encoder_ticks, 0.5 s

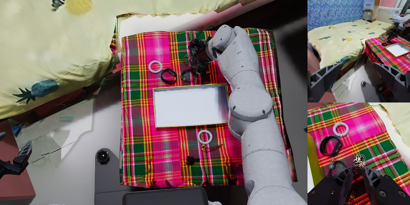R joints -29 -79 -5 -9 39 3 53, 559 -178 32, 17 37 -91, 91 -41 1, 22. L joints 133 -73 -149 -120 -13 28 -69, 256 403 261, 75 -33 -57, -38 -92 3, 79. Camera 86 14 1169, 27 -2 -96, -8 -100 0
1715,1144,1989,1942,2493,2087,2650,22,3557,1220,356,681,1897,2370,1262,79

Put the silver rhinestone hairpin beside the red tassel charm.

1712,1146,1996,1936,2489,2090,2648,0,3557,1220,356,681,1897,2370,1262,79
